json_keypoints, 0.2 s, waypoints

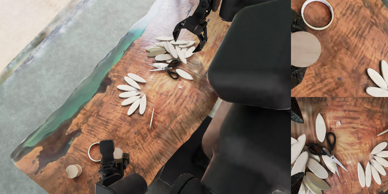R 256 -312 125, 4 42 -91, 100 -9 0, 95. L 259 273 61, 21 -26 -94, -77 -63 0, 56. Camera 156 193 985, 14 -23 -96, -85 -53 0
{"right": {"points": [251.9, -362.1, 233.8, 199.3, -306.5, 125.0, 313.5, -316.6, 125.1]}, "left": {"points": [233.4, 303.7, 174.0, 229.5, 248.9, 60.8, 288.2, 296.9, 60.9]}}

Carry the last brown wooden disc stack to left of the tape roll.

{"right": {"points": [251.1, -362.4, 233.1, 198.4, -306.9, 124.4, 312.5, -316.7, 124.4]}, "left": {"points": [242.7, 366.8, 174.5, 252.5, 325.9, 60.8, 280.2, 347.0, 60.9]}}
